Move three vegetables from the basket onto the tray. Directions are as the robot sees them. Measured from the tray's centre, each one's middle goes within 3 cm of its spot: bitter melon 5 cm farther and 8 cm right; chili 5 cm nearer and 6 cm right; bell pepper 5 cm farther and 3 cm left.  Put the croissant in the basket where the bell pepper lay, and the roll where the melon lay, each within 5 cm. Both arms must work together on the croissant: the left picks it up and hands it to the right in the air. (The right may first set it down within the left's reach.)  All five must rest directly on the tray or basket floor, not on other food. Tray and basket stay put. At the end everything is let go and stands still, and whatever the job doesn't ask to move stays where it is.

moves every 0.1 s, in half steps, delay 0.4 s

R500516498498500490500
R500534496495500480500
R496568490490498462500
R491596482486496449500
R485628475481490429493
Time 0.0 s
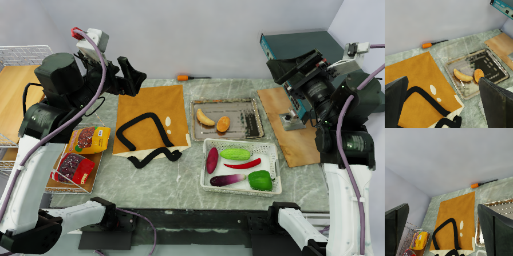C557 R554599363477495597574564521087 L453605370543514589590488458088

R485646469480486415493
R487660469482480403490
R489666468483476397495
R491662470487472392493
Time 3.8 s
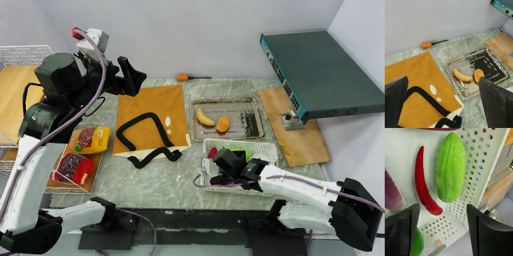C557 R539704343493578562499438578059 L453605370543514589590488458088

R497528528
R497526526500500504500
R497524524
R497526522498500504500
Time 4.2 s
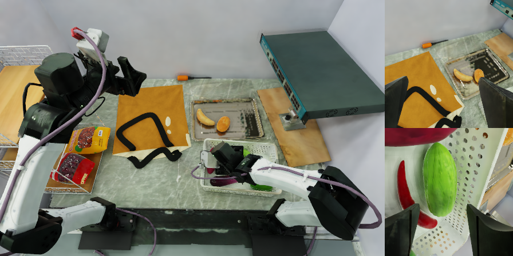C557 R540708351496576565503435576059 L453605370543514589590488458088

R501520514496500502500
R502516508
R502510504
R500506502
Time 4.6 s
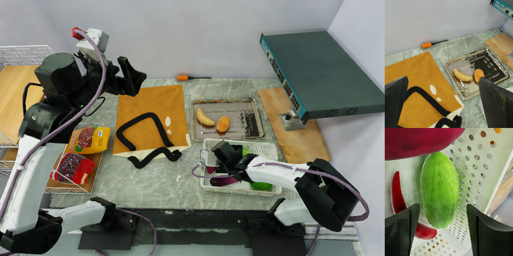C557 R540713354497576565503435576059 L453605370543514589590488458088

R500504500
R500504500
R500504500
R500504500
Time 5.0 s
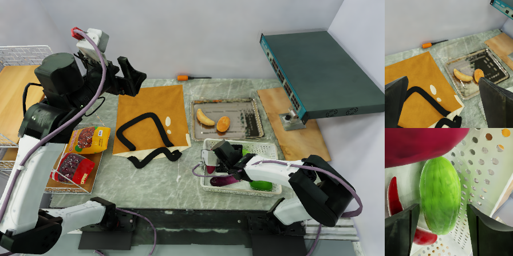C557 R541715356497576565503435576059 L453605370543514589590488458088

hold
hold
R498502500498500500468
R500500500498500500468
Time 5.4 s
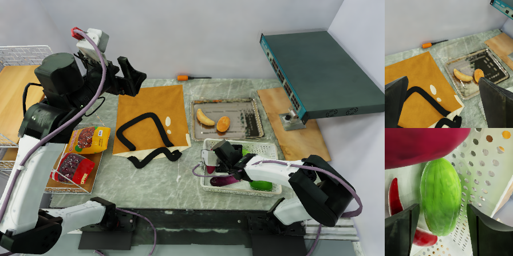C557 R540715356496577564503436577059 L453605370543514589590488458088

R500500500500500500478
R500498500500502500485
R500498500500502500485
R500498500500502500485
